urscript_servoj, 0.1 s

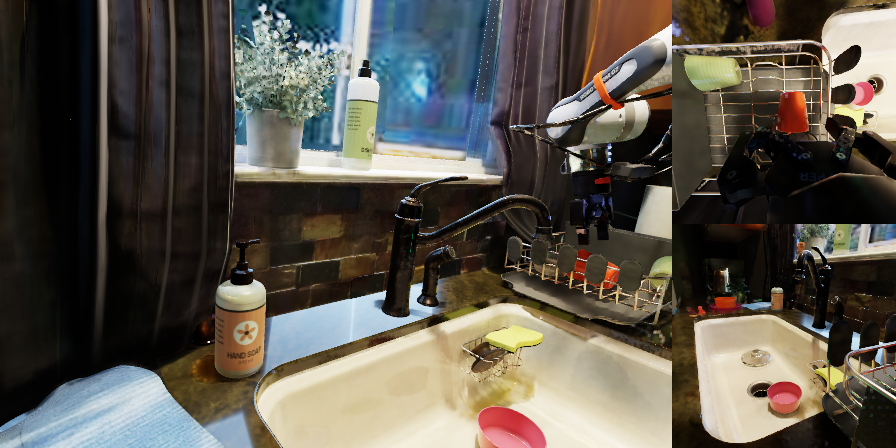R joints -15 26 -20 -93 -1 108 -33, 515 -360 150, -23 -5 -97, 1 100 -6, 88. Camera 149 608 318, 82 -54 -20, -53 -84 8
servoj([-0.2532, 0.4503, -0.3509, -1.6193, -0.0152, 1.8881, -0.5792])
rq_move(0)

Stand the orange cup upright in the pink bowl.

servoj([-0.2766, 0.4984, -0.3453, -1.5511, 0.0109, 1.8555, -0.6064])
